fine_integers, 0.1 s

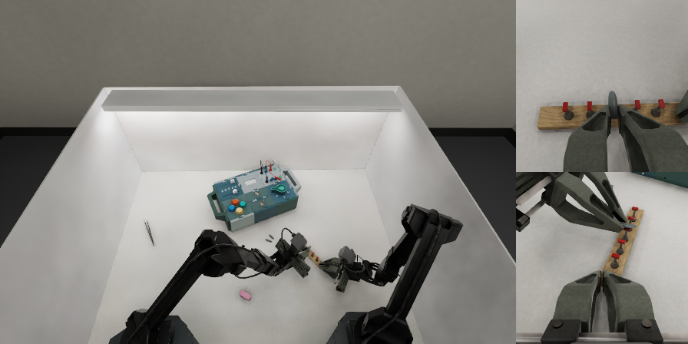R 261 -233 21, 41 71 -57, 86 -51 -2, 0. L 315 -174 37, 51 -68 -53, -80 -61 1, 5. Camera -127 18 975, 67 -1 -74, -1 -100 1
26081,-23278,2075,-21152,-11863,-10915,0,31452,-17355,3718,21725,-10661,11929,485

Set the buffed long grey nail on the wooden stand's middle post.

26167,-23374,1881,-21176,-11928,-10843,0,31422,-17384,3296,21707,-10709,11931,0
